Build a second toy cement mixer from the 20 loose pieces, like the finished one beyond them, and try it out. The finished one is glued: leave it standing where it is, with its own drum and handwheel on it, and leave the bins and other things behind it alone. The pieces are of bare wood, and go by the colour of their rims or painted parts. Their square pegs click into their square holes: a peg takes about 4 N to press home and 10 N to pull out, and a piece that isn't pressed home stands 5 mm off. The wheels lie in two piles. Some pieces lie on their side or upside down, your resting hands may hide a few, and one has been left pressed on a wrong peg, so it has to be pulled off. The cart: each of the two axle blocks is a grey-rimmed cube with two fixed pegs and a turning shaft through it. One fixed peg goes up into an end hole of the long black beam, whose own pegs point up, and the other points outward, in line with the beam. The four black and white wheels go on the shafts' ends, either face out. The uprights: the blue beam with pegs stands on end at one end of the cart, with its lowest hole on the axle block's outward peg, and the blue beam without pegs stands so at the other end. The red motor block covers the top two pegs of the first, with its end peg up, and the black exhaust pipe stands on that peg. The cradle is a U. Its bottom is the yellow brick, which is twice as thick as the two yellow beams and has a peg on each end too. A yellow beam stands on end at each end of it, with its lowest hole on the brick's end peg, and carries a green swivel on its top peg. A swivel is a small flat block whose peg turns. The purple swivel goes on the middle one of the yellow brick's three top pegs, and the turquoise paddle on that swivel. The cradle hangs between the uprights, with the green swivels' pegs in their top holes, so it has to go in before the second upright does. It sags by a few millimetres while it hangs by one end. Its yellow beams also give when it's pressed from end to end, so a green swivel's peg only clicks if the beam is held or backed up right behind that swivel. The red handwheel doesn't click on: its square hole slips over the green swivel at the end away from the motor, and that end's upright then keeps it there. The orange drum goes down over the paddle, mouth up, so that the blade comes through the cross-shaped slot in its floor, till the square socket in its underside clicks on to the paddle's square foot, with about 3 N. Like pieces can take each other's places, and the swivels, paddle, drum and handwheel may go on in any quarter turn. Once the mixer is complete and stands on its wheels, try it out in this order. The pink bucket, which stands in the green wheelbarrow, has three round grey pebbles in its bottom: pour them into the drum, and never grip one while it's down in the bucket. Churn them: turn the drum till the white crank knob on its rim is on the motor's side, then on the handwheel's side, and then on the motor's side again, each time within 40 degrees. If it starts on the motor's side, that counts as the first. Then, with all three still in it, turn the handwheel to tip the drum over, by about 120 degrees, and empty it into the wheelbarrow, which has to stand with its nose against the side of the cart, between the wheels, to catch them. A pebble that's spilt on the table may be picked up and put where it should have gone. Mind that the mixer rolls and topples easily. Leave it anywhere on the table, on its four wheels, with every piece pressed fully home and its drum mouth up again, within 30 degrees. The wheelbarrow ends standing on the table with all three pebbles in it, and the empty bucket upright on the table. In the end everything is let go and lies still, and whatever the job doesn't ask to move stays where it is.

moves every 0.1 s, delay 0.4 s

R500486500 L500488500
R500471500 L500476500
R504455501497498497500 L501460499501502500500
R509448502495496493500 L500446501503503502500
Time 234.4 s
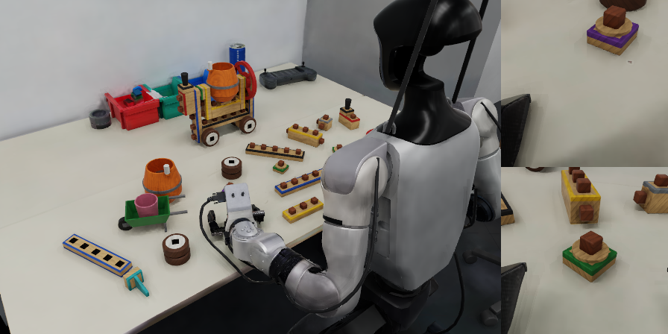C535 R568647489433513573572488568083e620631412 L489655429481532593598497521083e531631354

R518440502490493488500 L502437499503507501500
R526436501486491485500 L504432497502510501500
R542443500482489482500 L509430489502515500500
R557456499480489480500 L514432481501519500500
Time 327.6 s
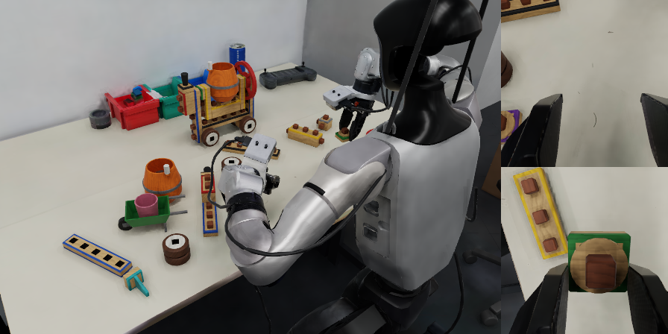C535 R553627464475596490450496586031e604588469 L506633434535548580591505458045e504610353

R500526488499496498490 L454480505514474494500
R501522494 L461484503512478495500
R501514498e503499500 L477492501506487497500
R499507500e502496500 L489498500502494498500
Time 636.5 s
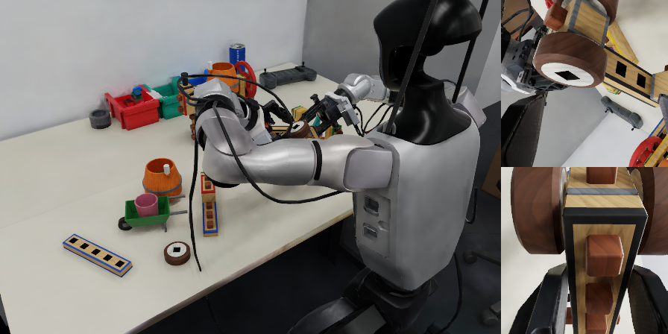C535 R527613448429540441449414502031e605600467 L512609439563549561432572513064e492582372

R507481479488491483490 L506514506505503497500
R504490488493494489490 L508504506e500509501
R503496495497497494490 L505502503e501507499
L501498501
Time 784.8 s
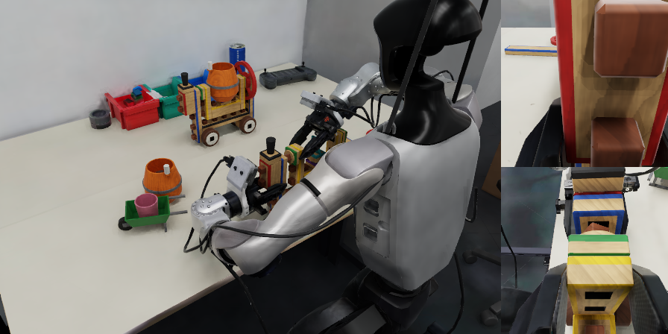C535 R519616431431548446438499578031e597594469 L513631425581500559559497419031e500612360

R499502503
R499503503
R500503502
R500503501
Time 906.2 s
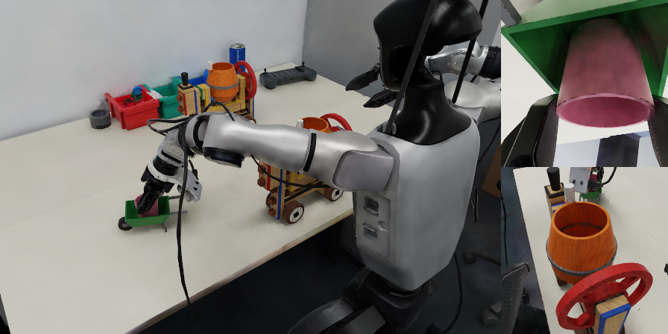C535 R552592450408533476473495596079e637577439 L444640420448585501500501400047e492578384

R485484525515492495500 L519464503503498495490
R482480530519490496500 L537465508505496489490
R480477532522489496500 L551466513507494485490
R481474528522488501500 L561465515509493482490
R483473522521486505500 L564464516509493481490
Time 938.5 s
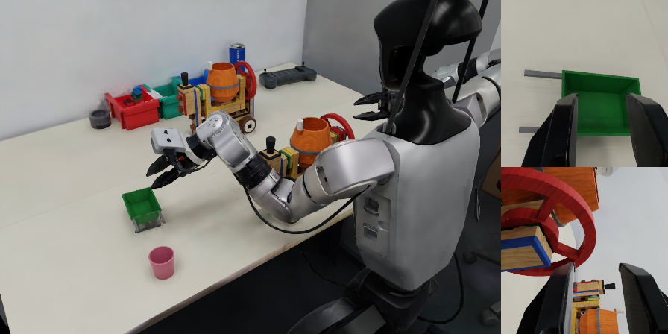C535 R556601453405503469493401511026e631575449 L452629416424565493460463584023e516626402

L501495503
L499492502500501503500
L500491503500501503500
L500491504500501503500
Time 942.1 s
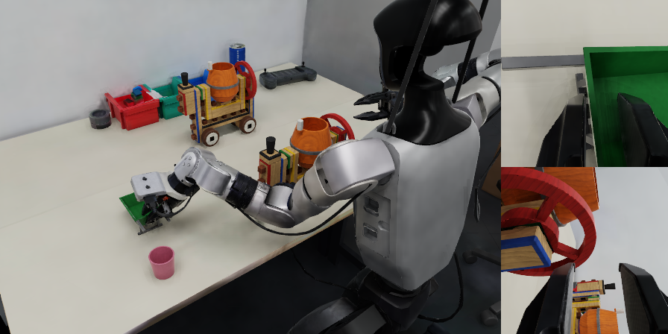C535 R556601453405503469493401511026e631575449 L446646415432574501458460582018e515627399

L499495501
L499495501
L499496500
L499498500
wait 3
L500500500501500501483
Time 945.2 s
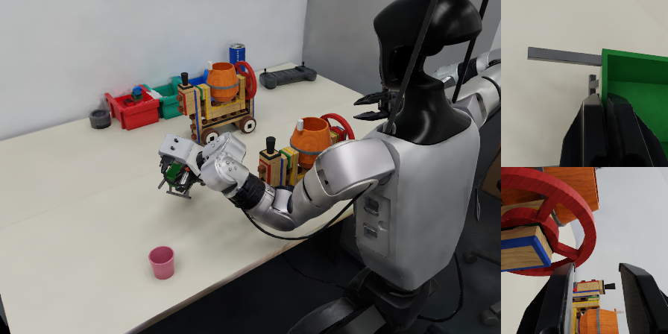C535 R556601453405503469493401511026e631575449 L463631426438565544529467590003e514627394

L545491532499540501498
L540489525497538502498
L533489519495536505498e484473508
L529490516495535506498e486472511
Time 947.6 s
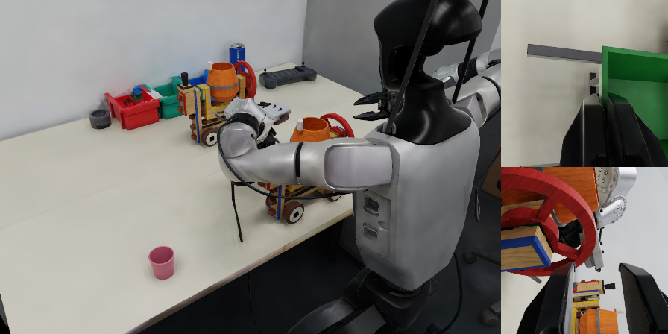C535 R556601453405503469493401511026e631575449 L515636461550580532560495420003e495598399

L499492506503499498498
L498492506504498498498
L498492506504498499498
L499491506504499499498
L498490506504499499498
L497491506503498498498
L497491506503498499498
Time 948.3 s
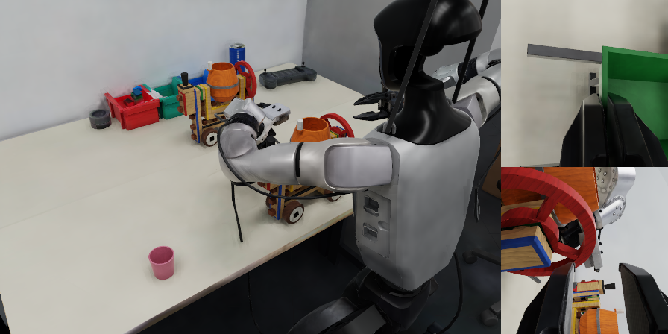C535 R556601453405503469493401511026e631575449 L515637461550580532560494420003e495599399

L497491506503498499498
L498490506504498499498
L498490506504499499498
L498490506504499499498
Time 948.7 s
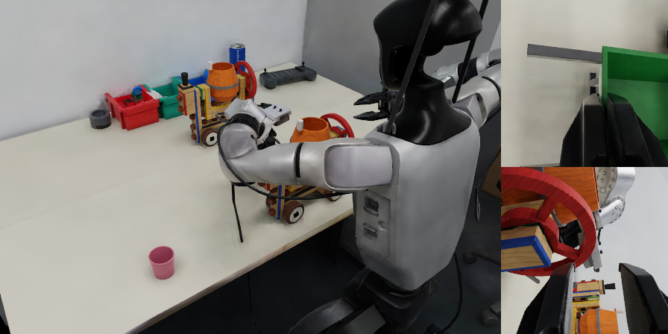C535 R556601453405503469493401511026e631575449 L515637461550580532560495420003e495599399

L497491506504498498498
L497491507504498499498
L497491507504498499498
L497491506503498499498
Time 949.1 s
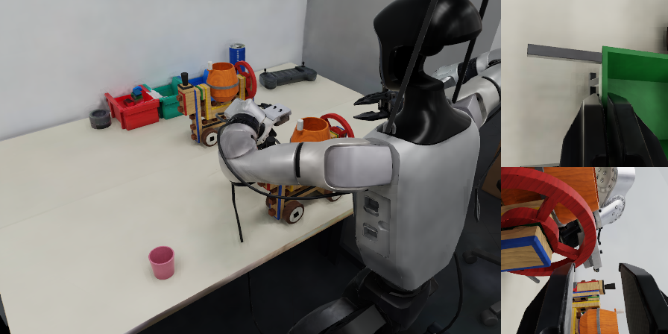C535 R556601453405503469493401511026e631575449 L515637461550580532560495420003e495599398

L497490506503498498498
L497490506503498498498
L497490507504498499498
L498490507504498499498
L498490507504498499498
L498490506504498499498
L498490506504499499498
L497490506504499499498
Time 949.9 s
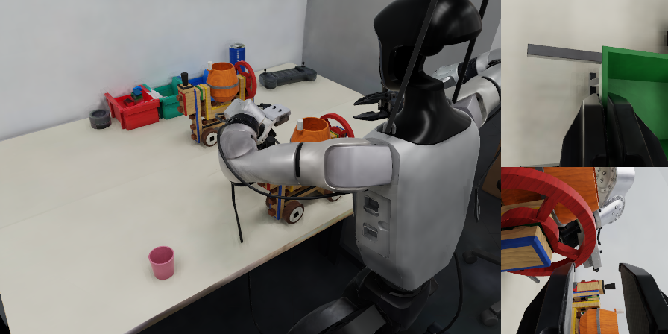C535 R556601453405503469493401511026e631575449 L515637461550581532560494420003e495599398

L497490507504498499498
L497490507504498498498
L497491506503498498498
L497491506503498498498
L497490506504498499498
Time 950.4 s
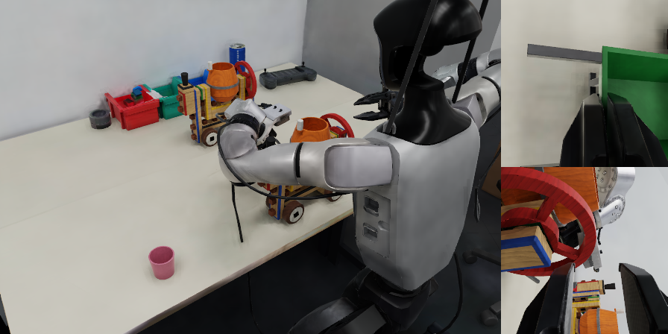C535 R556601453405503469493401511026e631575449 L515637461550580532560495420003e495599398

L498490507504499499498
L498490507504499499498
L498491506504498499498
L498490506504499499498
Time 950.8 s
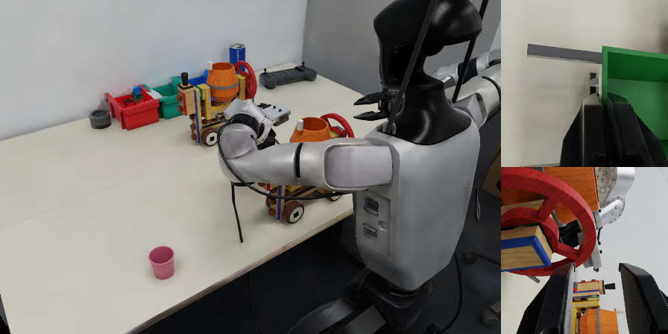C535 R556601453405503469493401511026e631575449 L515637461550580532560495420003e495599398

L499490506503499498498
L497491506503498498498
L497491507504498499498
L499490507504499499498
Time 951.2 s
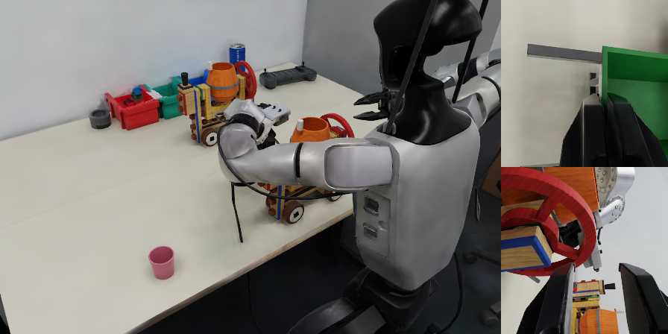C535 R556601453405503469493401511026e631575449 L515637461550580532560495420003e495599398

L499490506504499499498
L499490506504499499498
L499490506504499499498
L498491507503498498498
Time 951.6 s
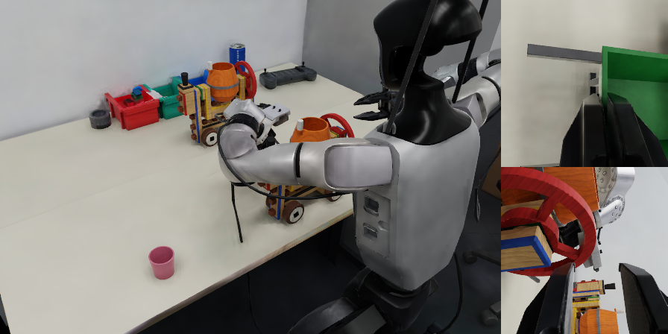C535 R556601453405503469493401511026e631575449 L515637461550580532560494420003e495599398

L497491507503498498498
L497492506503498499498
L499492505503499499498
L500492505503500499498
L500493504
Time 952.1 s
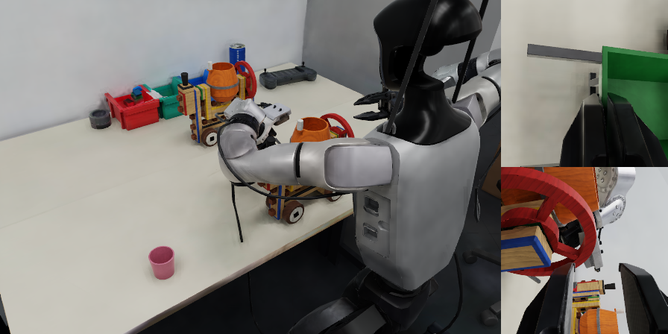C535 R556601453405503469493401511026e631575449 L514637461550580533561495421003e495599398

L499493505503499499498
L499493505503499499498
L499493504
L499493504
L499493504
L498494504
L498494504
L498494504
L498494504
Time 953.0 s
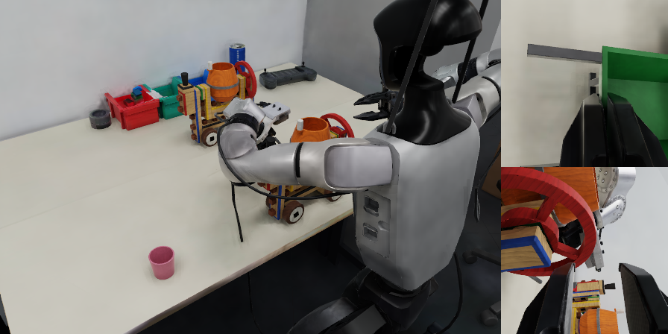C535 R556601453405503469493401511026e631575449 L515636461550580533560495420003e495599398

L498494504
L498495503
L499497502
hold
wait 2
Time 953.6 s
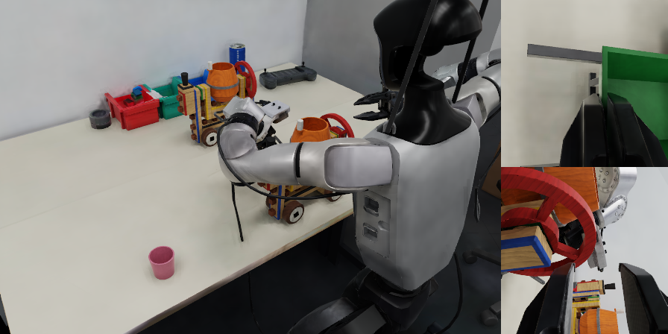C535 R556601453405503469493401511026e631575449 L514635462551579535561496421003e495599399

L500505499496500497498
L501510497493500495498
L502513496490500493498
L503513496490501493498
L503512496489500493498
L502511496490500493498
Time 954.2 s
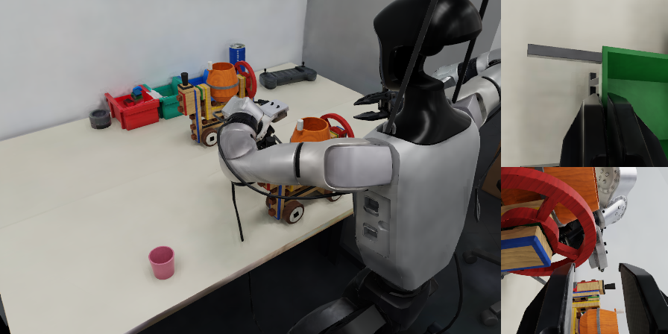C535 R556601453405503469493401511026e631575449 L514636462552579534561494421003e496599399

L502511496490500493498
L503510497490501493498
L502509498491501494498
L501509497492501495498
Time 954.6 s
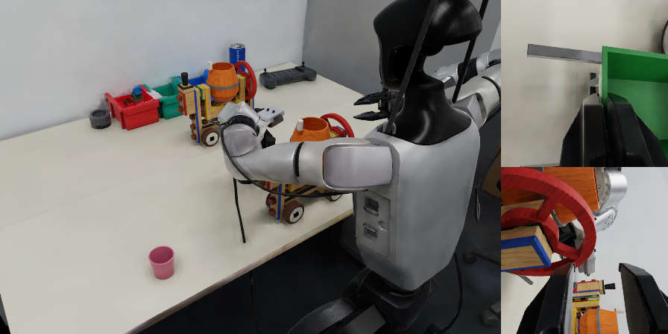C535 R556601453405503469493401511026e631575449 L515641461559577524560477424003e498600403

L499506497495500497498
L500503498
hold
hold
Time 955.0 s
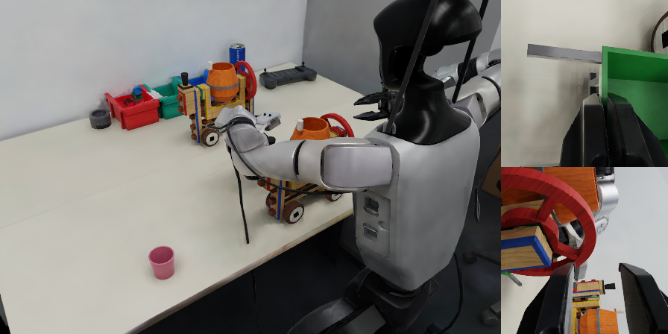C535 R556601453405503469493401511026e631575449 L515644460566573516558464427003e501601407

hold
L503502498
L504503496
L504502497
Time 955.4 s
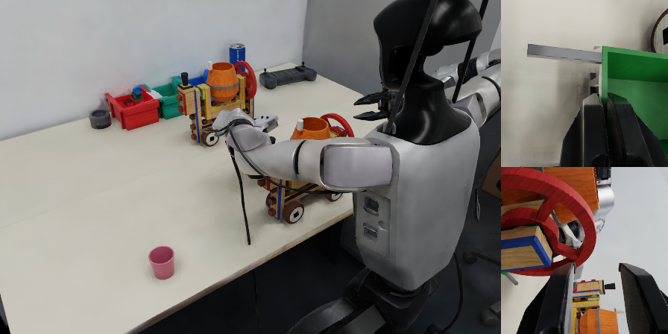C535 R556601453405503469493401511026e631575449 L515644460567573516558463427003e502602408

L502502497
L501501499
hold
L500502499
L500502499
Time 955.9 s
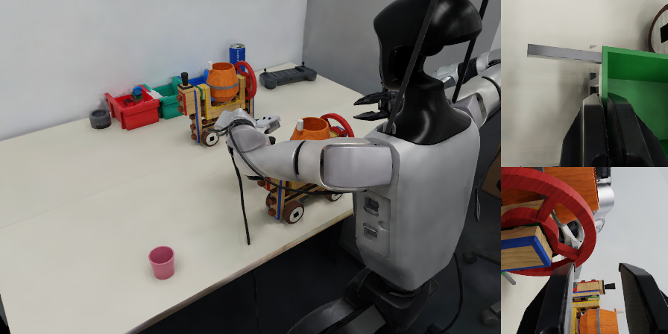C535 R556601453405503469493401511026e631575449 L516645460566574515557463427003e501602407

L501501499
L502501499
L502501499
L502501499
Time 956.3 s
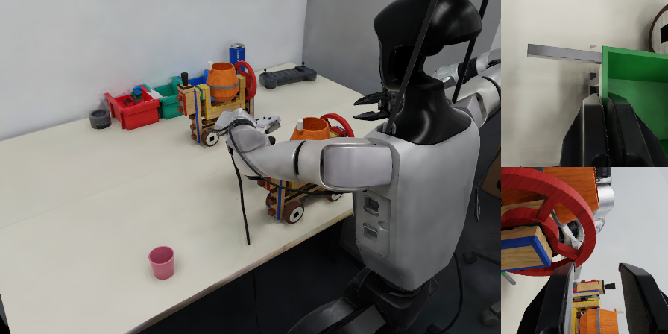C535 R556601453405503469493401511026e631575449 L516645460566574515558463427003e501602407

L502501499
L502501499
L502501499
L501501499
L501501499
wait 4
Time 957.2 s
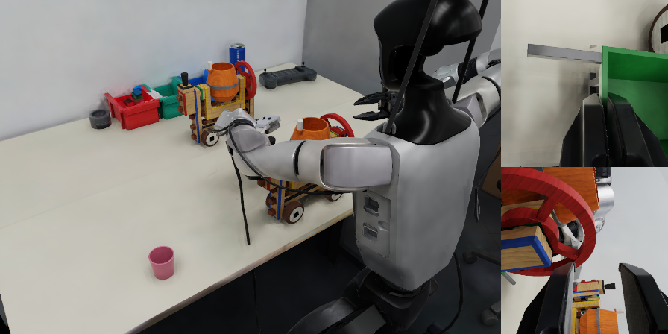C535 R556601453405503469493401511026e631575449 L516645459566574515557463427003e501602407

hold
L501501499500500500515
L500501499500500500515
L500501499500500500512
L498500500
L498500500
L498500500
L498500501
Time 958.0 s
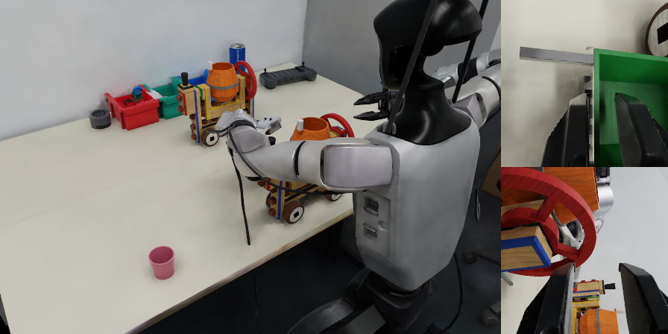C535 R556601453405503469493401511026e631575449 L517645459567573514557462427016e501602407

L497500501
L497500501
hold
hold
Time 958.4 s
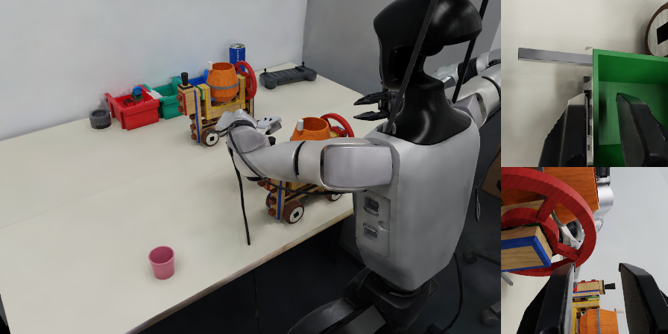C535 R556601453405503469493401511026e631575449 L517645459567573514557462427016e501602407

hold
R500499497500503499500 L493491499
R501499495501507499500 L486482497
R495499493501508499500 L484466495
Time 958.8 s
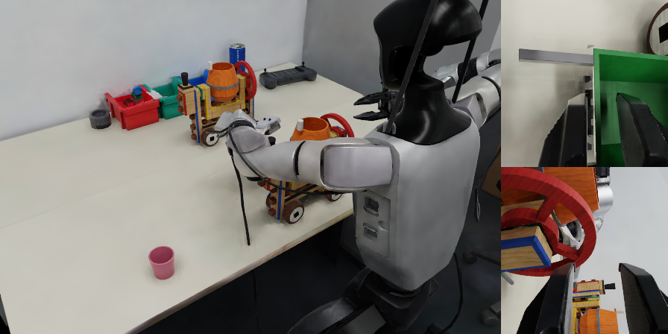C535 R556601453405503469493401511026e631574448 L516645459567573515557462427016e501601407

R489502493500505499500 L486454493501500501500
R487502495 L494442492502500500500
R491502498 L502434491503500498500
R495501498 L505431491504500498500
R497500499 L506430490504500498500e497459489
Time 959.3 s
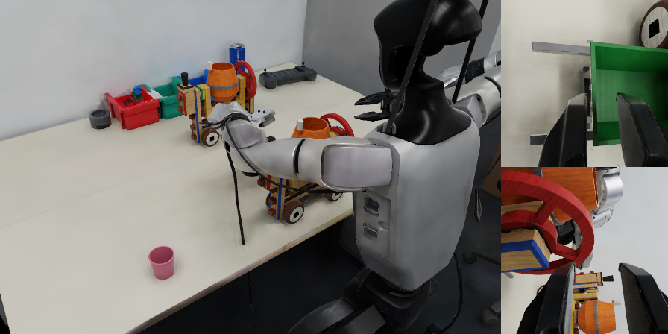C535 R556601451403505476493401509026e632573446 L512638458566574515558463427016e499598406

L506431490504499498500e503450488
L505433488503499497500
L507449474508498495500
L507462460514497494500
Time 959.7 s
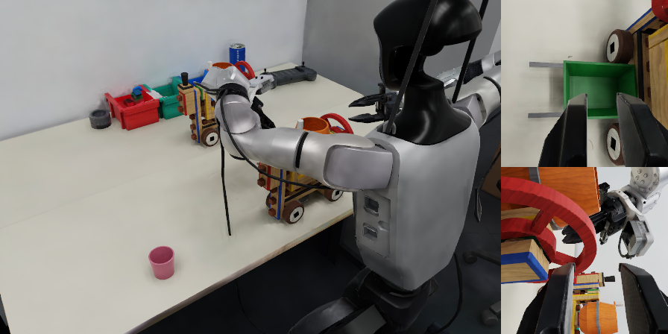C535 R553601450403505477492401510026e632574447 L511615456566573518558467425016e496586402

L511484446521497493500
L522495444525500495500
L522508453523501496518
L522513466519503498518
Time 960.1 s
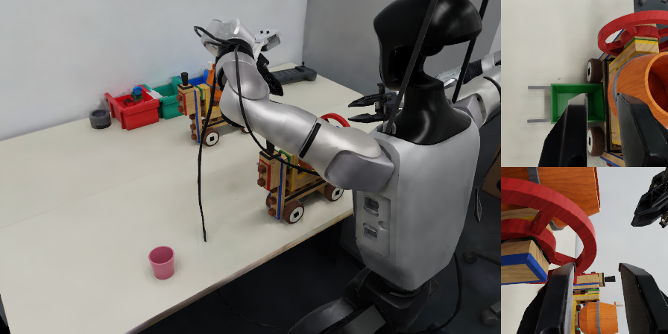C535 R553601450403505477492401510026e632574447 L511590447566569531560476424016e497570388

L516509484512504499510
L508503494506503499500
L503499501
hold
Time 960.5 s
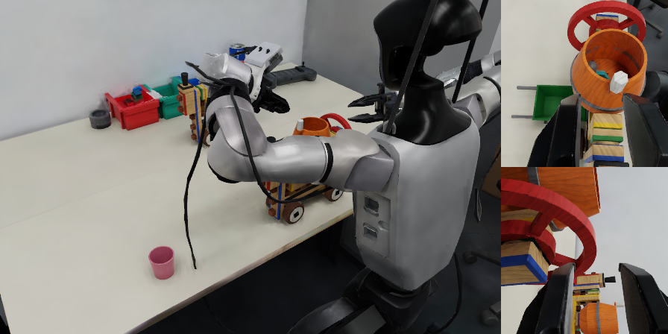C535 R553601450403505477492401510026e632574447 L516592429568556548561493421033e497574363

hold
L498500501
L498501501
hold
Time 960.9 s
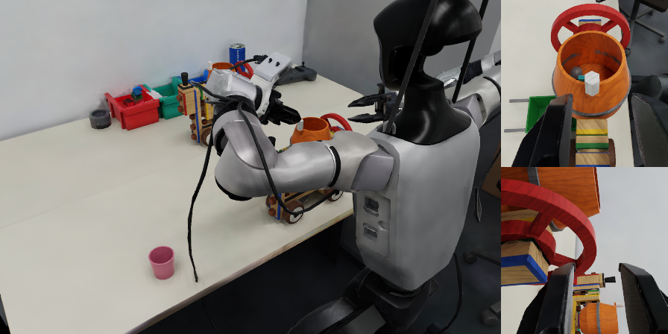C535 R553601450403505477492401510026e632574447 L518593427569553549559497419033e500574358

hold
R493501500499500500500 L503506505
R486503501498500499500 L507512509
R480503501 L510516511
R479502502498501499500 L511516511
R482501501 L510514509
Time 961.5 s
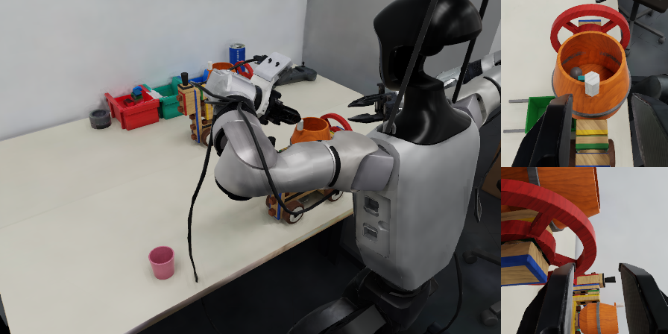C535 R552601450403505477492401510026e631574448 L518593427569553549559497420033e499575359

R485500501 L510511507
R487500500 L509509506
R487499499 L509509507
R491499499 L505506504
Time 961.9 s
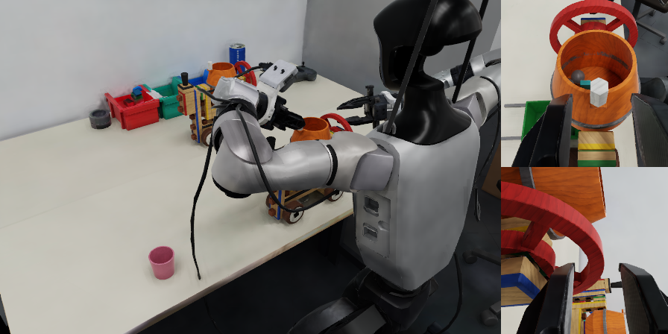C535 R545603450403506476491401514026e629576452 L522599431570553549559496419033e498575361

R496499500 L502503502
R499498500
R499498500
R499498499
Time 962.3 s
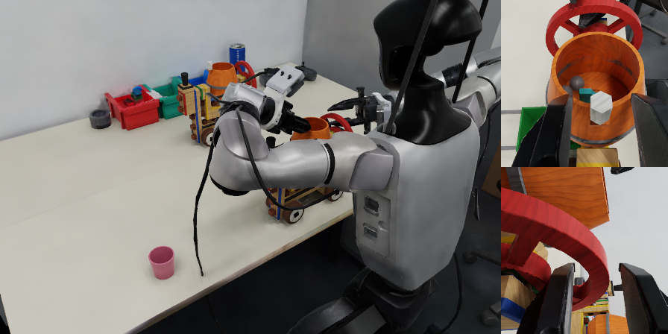C535 R541603450403506477490401514026e627578455 L525601433570553548559496419033e497575362

R499498500
hold
R500498500
R500498500
R500498500
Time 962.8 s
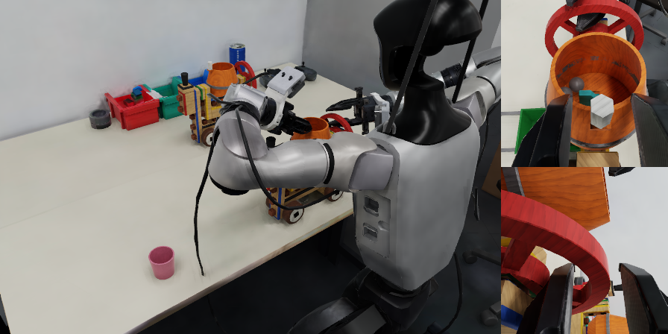C535 R541603450403506477490401514026e626578456 L525602433570553549559496419033e497575363

hold
hold
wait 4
R500500500501500500474 L500500500500500500467
R500500500500500500474 L500500500500500500467
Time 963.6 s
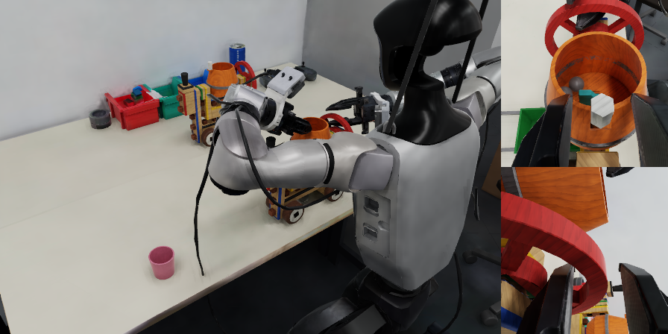C535 R541603450403506477491401514026e626578456 L525602433570553549559496419033e497575363

R500500500500500500486 L500500500500500500480
R500499499500500501490 L500500500500500500490
R500499499500500501491 L500500500500500500491
R500499499500500501491 L500500500500500500491
hold
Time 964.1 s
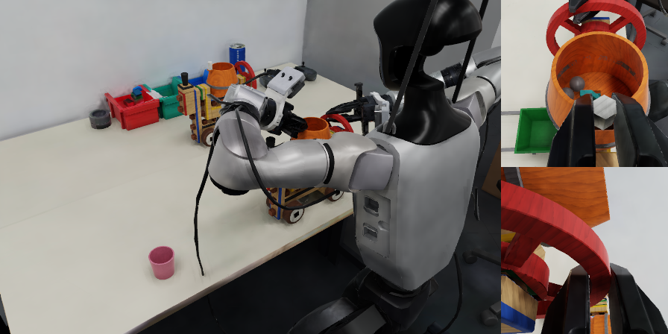C535 R541603450403506477490401513010e626578456 L525602433570553549559496420011e497575363

hold
hold
hold
hold
